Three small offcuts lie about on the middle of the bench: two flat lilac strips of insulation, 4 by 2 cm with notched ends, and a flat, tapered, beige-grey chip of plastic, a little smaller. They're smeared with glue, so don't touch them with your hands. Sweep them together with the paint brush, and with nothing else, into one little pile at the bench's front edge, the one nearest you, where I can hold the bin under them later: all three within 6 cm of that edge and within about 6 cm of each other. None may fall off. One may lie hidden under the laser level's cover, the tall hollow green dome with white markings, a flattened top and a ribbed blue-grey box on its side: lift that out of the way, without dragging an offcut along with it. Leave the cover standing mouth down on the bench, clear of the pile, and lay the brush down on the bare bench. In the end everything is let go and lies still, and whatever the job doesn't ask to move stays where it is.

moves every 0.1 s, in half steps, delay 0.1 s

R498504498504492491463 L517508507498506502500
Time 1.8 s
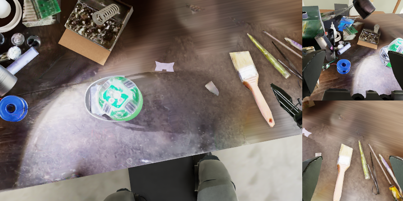C584 R558680281456558568585503553082e560668212 L425662241521525595598492480082e452670182

R498508498506484479463 L535516517495512503500
R497514495514468462476 L558526528495522507500
R497518495518458449494e529476465 L571530535492526511500e510492482
R497520493520448439500e540468465 L578534538490528510500e504488478
R489518496520442439500 L584532539492532511500
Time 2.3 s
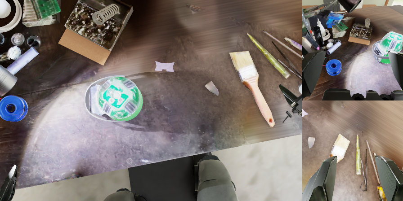C584 R558683279458565563571479568045e563666209 L435667246531530590595494469082e454671181

R486518497518440442500 L587530542494532509500
R493520495516440440500 L582534539492530511500
R497522493512438439500 L582536539492530511500
R498524491512436441500 L582536537492530511500
R498524491507434442500 L582536537490530510500e471502525
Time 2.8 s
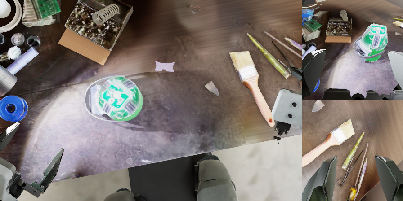C584 R556688277463576553517450585045e570659207 L453674254549538579586497448082e452671182

R498524489505434444500 L582536537490530510500e467502534
R500524492502432447500 L583536535490530508500
R500524492502430451500 L581540533488528508500
R500524490499428455500 L570536528490526508500
R500524488496428456500 L559532522491522506500
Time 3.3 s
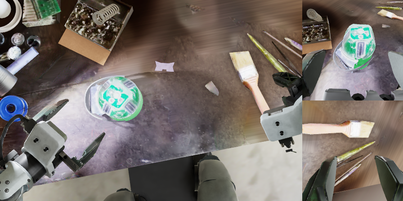C584 R555693275472589537451454574045e576652213 L470681263562546564572499431082e447672190

R500524488492426458500 L535522511493512505500
R502524488490426459500 L516512503495506503500
R503526486487426463500 L504504501
R505528485484426466500
R505528485480424469500
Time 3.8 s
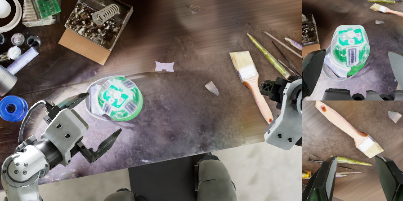C584 R554698274484597519408478532045e577647225 L476685264566550556567497426082e446673196

R510528482478422469500 L500496502
R512526480475424473500
R511526478473426474500
R513520484478442479500e474486550
R519516487481456482500
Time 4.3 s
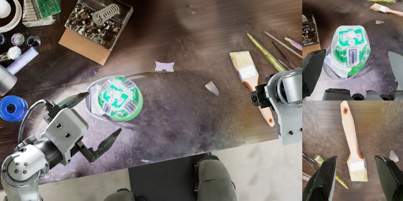C584 R552702271495600499403495475045e572646239 L476685265565550556567497425082e445673196

R518508493490478488500
R510502500497492493500
R502498502
R501496506
R500496508
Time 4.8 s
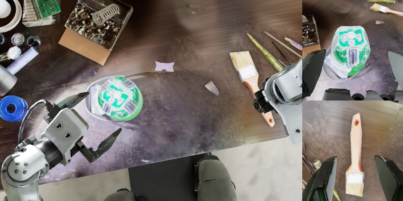C584 R554704269503600492408499462045e570644243 L476685265565550557566498425082e445673196

R500494508
R500496508
R501496506
R501496506
R501498504
hold
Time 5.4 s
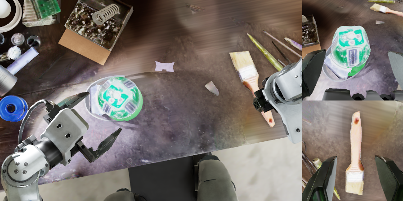C584 R554704270502600492408499462045e570643243 L476685265565550557566498425082e445673196

hold
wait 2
Re507472507
Re507442514
R495504493e504426519
R491514482493500503500e493428523
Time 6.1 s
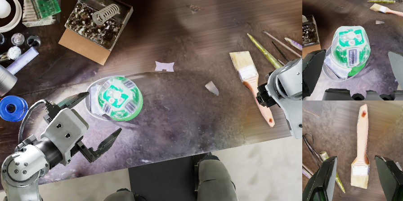C584 R555702272504600495408502461045e570637245 L476685265565550557566498425082e445673196

R501510484494502501500e485424525
R511504488498508502500e486434520
R516502493500512502500
R512498500504512503500
R503488517507506504500
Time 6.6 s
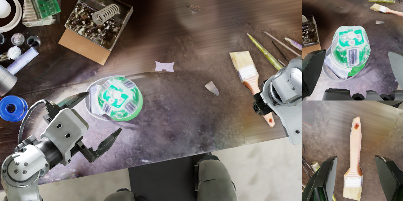C584 R554705268505599490409500459045e568627249 L476685265565550557566498425082e445673196

R498486520508502502500
R502490513
R505494505
R506498499
R507500497
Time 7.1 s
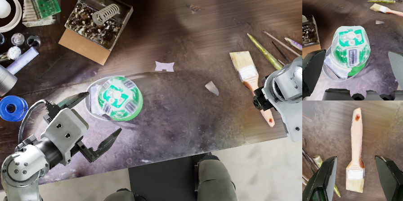C584 R554704271503600494408500461045e568625249 L476685265565550557566498425082e445673196

hold
hold
hold
hold
R500514498493500496488 L506510509
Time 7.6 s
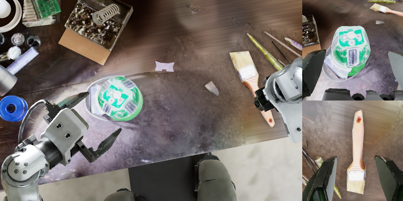C584 R554704270503600493408500461045e567625250 L476685265565550557566498425082e446673196

R500530492483500493488 L515522519
R502538490480502490493 L523534529
R509540487478504487500 L528540532
R511538488482504490500 L527540528
R514536491485502491500 L525538526
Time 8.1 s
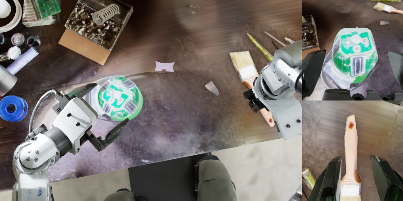C584 R552710268506598481408498461034e562630255 L480690270565550557567498426082e447674199

R515528495491502492500 L523530519
R513522498495500493500 L522524515
R512514500499500496467 L515514507500500498468
R511512496499498496467 L509506504500500498468
R505506493498500498481 L506502501500500498475
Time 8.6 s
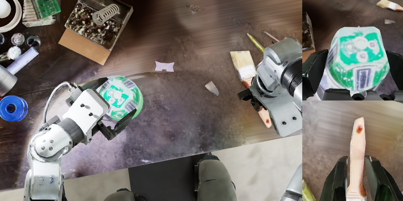C584 R553715268509597477408499462020e557635257 L483695273565551557567498426076e450676202

R505506493498500498482 L506502499500500500475
R504506493498500498482 L506502499500500500475
R505506493 L506502499
R505504493
R505504493
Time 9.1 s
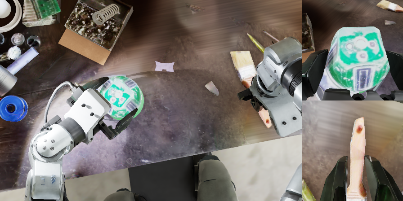C584 R553715268509597477408499462020e557635257 L483695274565550558567499426076e450676202

R505506493
R505504495
R505504495
R505504493
R505504495
R505504495
R505504495
R504504493
R504504493
R505504495
R503506495498500498514
R503508495498500500510
R503508495498500500507
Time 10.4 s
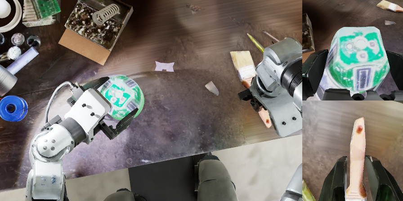C584 R553715268510597476408500462025e557635257 L483695274564550558567499426076e450676202

hold
R502502502500498498472
R500502502500498498472
R496502499500498500482
R496502499500498502482
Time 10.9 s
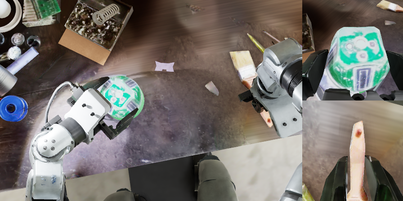C584 R554716267511596476407501462019e557636257 L483695274564550558567499426076e450676202

R496502499500498502482
hold
hold
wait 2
R498482500 L498484500
R498464500 L498468500
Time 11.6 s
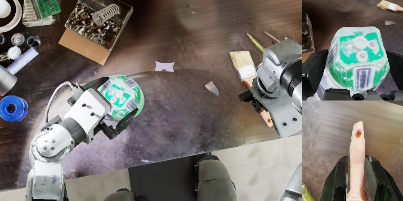C584 R554716268510597476408500462019e558635256 L483695274564550558568498426076e450676202

R487446504504514499490 L498450500
R474440509508530500490 L497432505506502499490
R450450516512554502490 L463440493510492500490
R434462524515568505490 L433460470509482498490
R427468530520578510490 L403478456508472500490
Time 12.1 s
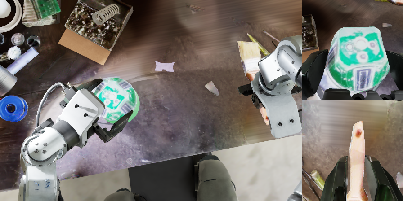C584 R551707269508598480402504482019e562630255 L479690270561554558571495429076e449675202

R426466532522580515490 L393478456512470500490
R427468530521580518490 L388480459516472503490
R427470530520580522490 L390482460516472503490
R431468531521580527490 L419498476516480503490
R432466533521578529490 L447516487514488503490
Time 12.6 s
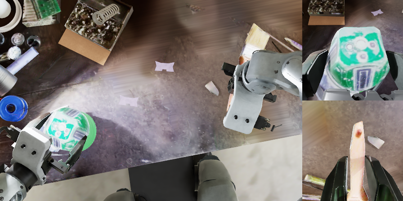C584 R537702275491599495409493540019e567627251 L457691258546554571585495448076e450671184

R434466534518576534490 L477520502512498502490
R432466535517574538490 L489518504509500504490
R436464536516574542490 L495506505507502504490
R438462536516572544490 L497500504
R438462534513568549490 L498498502
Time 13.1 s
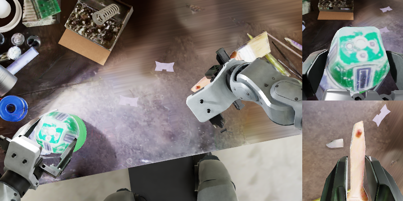C584 R524697281471594518450469580019e569628249 L453695257544550575587498450076e453671181

R436462534510564553490 L496498501
R436460534509560557490 L496498501
R436458536508558561490 L496498501
R438456536507556565490 L496498501
R437452538507552569490
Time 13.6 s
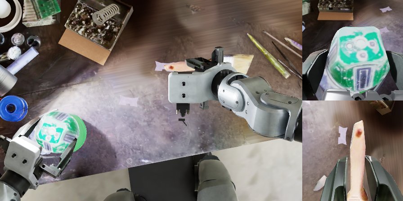C584 R512693286452577541508457590019e569635247 L453695257545549575587498450076e453671181

R441450539506548571490
R443448542506544571490
R454452536506534560490
R465456532507526548490
R481464525507516528490
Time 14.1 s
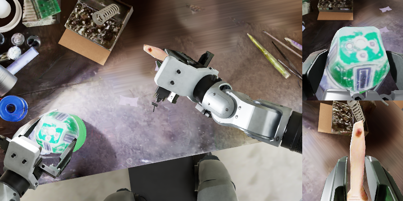C584 R501689291439553559553471580019e568645245 L453695257545550574586498450076e453671181

R489470516507508516490
R494476511507502507490
R492476509505500507490
R492478509505500505490
R492478509505500505490
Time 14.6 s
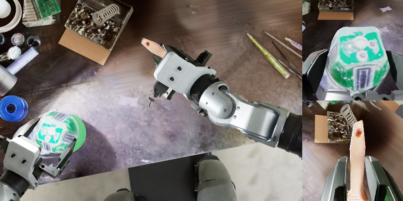C584 R500687293439547563559474577019e567647244 L453695257545550574586498450076e453671181

R493482505503500505490
R496488501
R498492502
R500496502
hold
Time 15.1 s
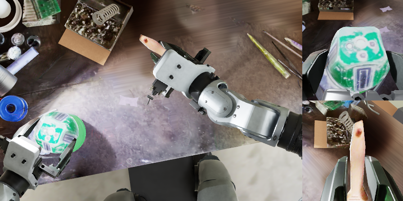C584 R499685293438545564560475576019e567647244 L452695257544550575586498450076e453671181

hold
hold
R513502509500512500490 L502500500500500500514
R525504515500526500490 L502500500500500500507
R549508528500550500490 L497482493500500500505
R565512533498564500490 L495464485
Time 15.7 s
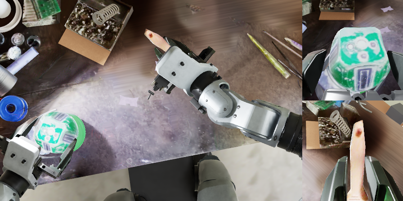C584 R502685296445544571568474569019e567648244 L452695257543550575587499451080e452670181

R576512540498574500490 L491438474503506496500
R581512543498578498490 L490422467505512493500
R585516544498580498490 L497422463513532486500
R586518540496578497490 L504426458519550477500
R567528530496560497490 L506436458524560474500
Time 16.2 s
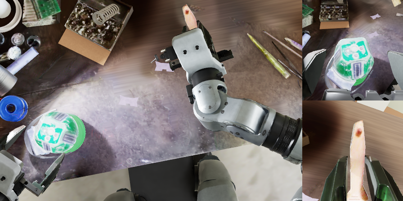C584 R517686305491544589594475522019e562654243 L450682251554545571580498440081e448667179

R549534520499540496490 L506440458526560473500
R526524511501520496490 L505454466521548478500e457476512
R513510505503508496490 L504466472516538481500e455464501
R504504499 L503480484509522487500
L503488495506508489500
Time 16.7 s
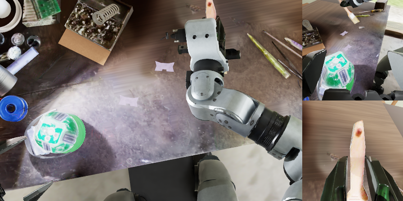C584 R525691309512545588597474500019e558658244 L451672244583527549551499414081e439662181

L500494498503500495500
hold
hold
hold
hold
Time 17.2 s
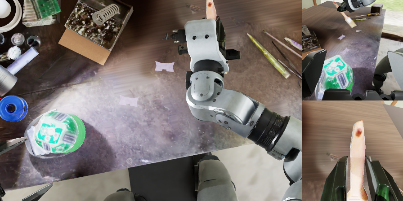C584 R525691308512545589596474500019e558658243 L452671243584524548549499413081e438661181

hold
hold
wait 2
R500512498
R499524494
R498524489
